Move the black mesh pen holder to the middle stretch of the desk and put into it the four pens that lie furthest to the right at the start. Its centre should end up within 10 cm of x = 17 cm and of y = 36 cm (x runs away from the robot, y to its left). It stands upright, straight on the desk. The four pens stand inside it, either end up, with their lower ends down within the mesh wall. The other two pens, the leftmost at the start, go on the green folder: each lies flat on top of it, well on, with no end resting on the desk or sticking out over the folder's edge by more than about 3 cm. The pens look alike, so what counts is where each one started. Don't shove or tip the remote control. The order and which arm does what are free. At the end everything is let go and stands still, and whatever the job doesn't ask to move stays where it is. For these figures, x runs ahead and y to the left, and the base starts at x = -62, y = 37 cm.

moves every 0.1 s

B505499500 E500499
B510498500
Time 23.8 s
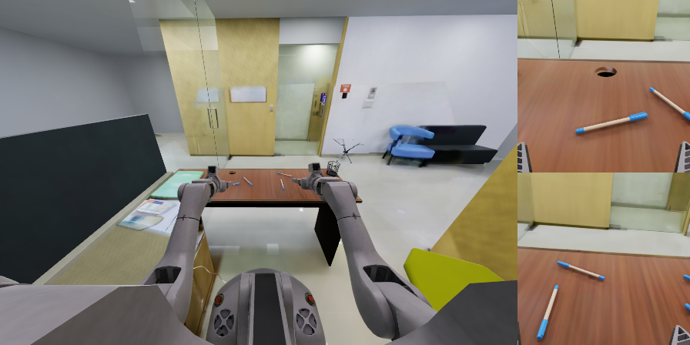C528 R567611440502542591600498499119e556592283 L446616438495546588600500506119e441592282 E500527

B515498500
B519497500
B521496500
B521495500
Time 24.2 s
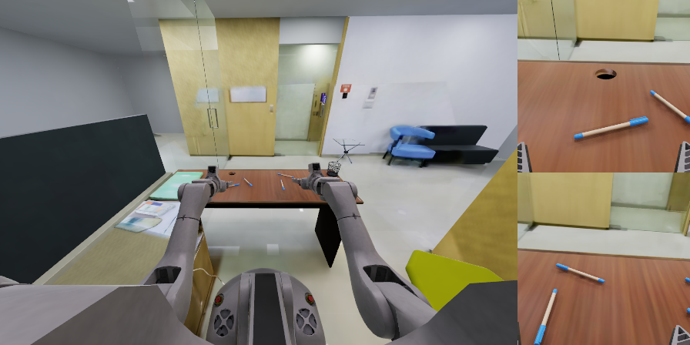C527 R564617445501542591600498500119e554598287 L443622442494546588600500507119e439598286 E500527

B521495500
B521495500
B521495500
B522495500
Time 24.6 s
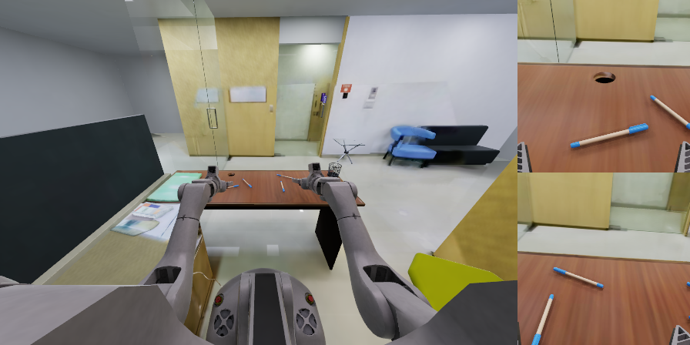C528 R565612444501542591600498499119e554593286 L444617441494546588600500506119e440593285 E500527

B522495500
B522495500
B522495500
B522494500
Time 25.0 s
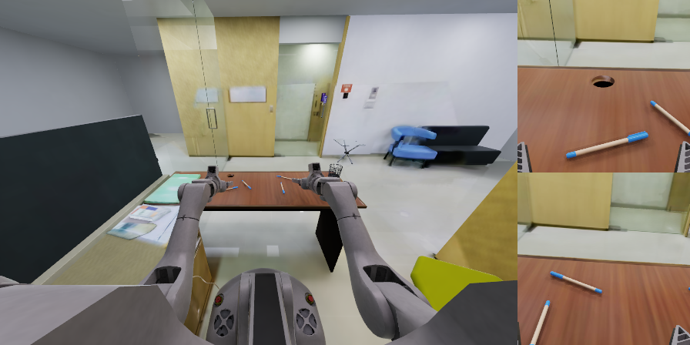C527 R565612444502542591600498499119e553593287 L444617442495546588600500506119e439593286 E500527

B522494500
B522494500
B521495500
B521495500
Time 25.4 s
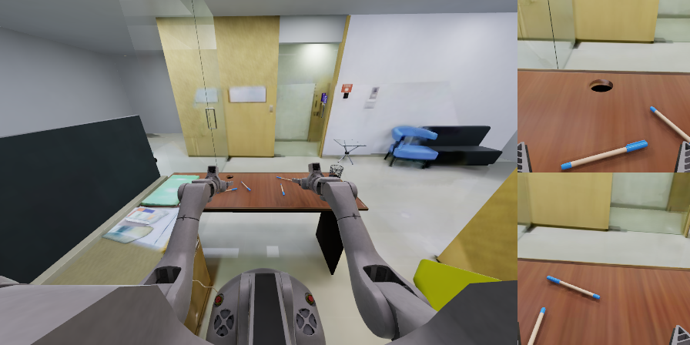C527 R565612440502542591600498499119e553593283 L444617438495546588600500506119e439593283 E500527

B521495500
B521495500
B522495500
B522495500
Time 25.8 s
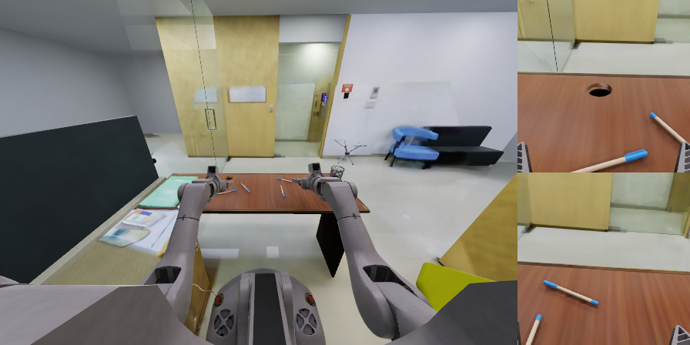C528 R565611443502542591600498498119e553592286 L444616442495546588600500505119e438592286 E500527

B522494500
B522494500
B522494500
B522495500
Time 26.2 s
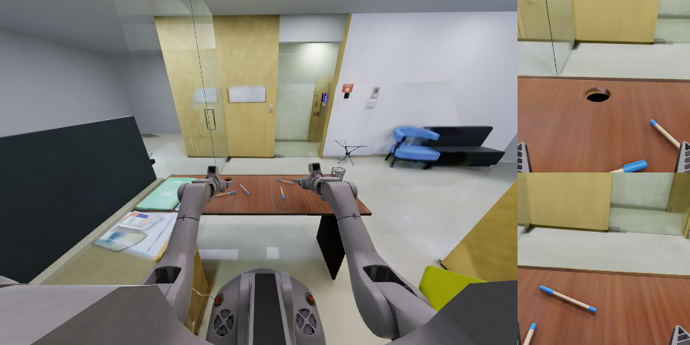C527 R561610447501542591600498499119e550591290 L440615444494546588600500506119e435591288 E500527

B522495500
B521495500
B521495500
B521495500
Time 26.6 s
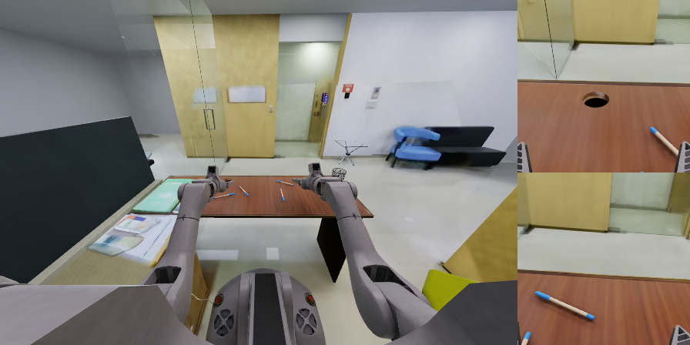C527 R570611442502542591600498499119e558592285 L449616440495546588600500506119e443592285 E500527

B521495500
B522495500
B522494500
B522494500
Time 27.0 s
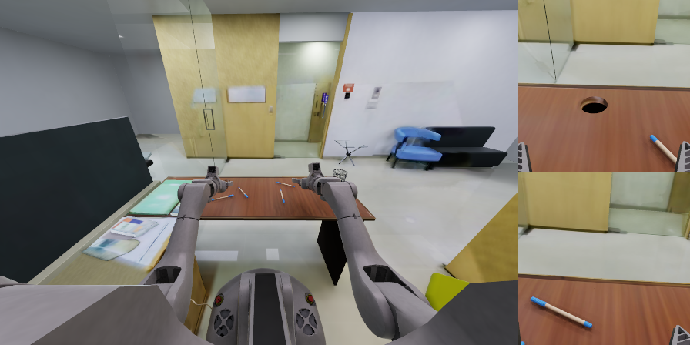C527 R567614444501542591600498499119e556595287 L446619441494546588600500506119e442595286 E500527

B522494500
B522495500
B522495500
B522495500
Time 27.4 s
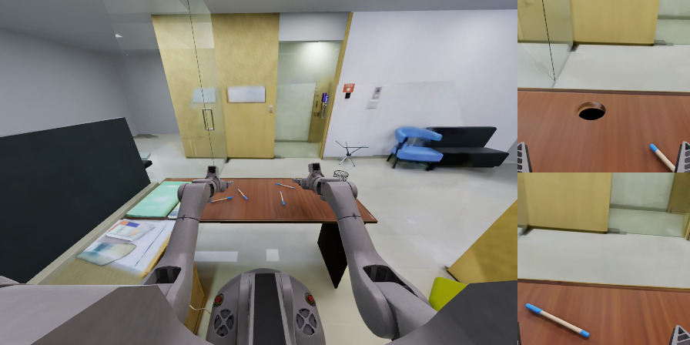C528 R562616440501542591600498499119e551597282 L441621437494546588600500506119e437597281 E500527

B521495500
B521495500
B521495500
B521495500
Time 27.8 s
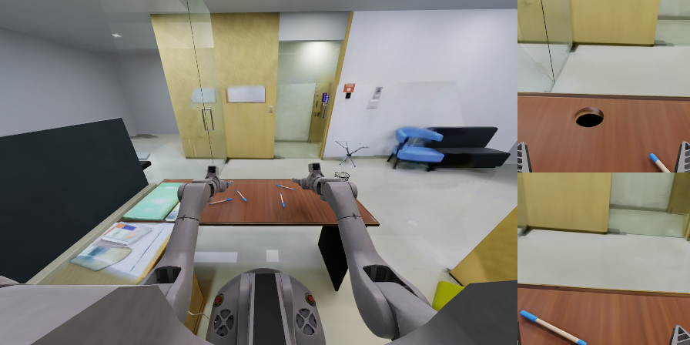C528 R566614441500542591600498500119e556596284 L445619438494546588600500507119e442595282 E500527

B522494500
B522494500
B522494500
B522495500
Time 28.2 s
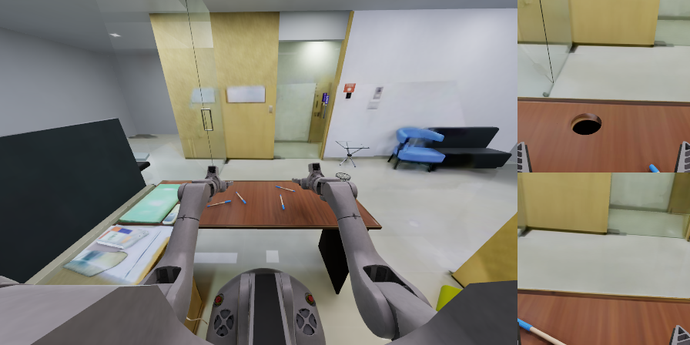C527 R565610444502542591600498499119e553592287 L444615442495546588600500506119e438592287 E500527

B522495500
B521495500
B521495500
B521495500
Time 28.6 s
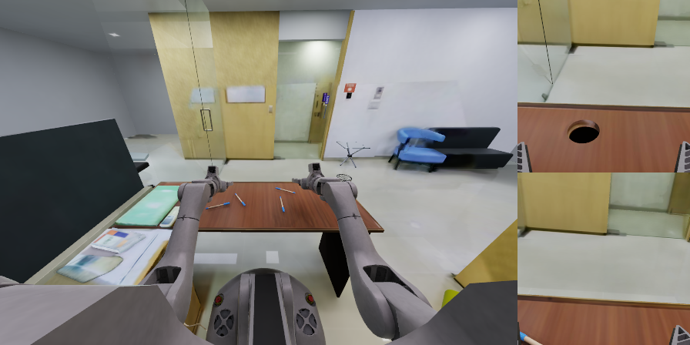C528 R563613440501542591600498499119e553594282 L442618437494546588600500506119e438594281 E500527

B522495500
B522494500
B522494500
B522494500
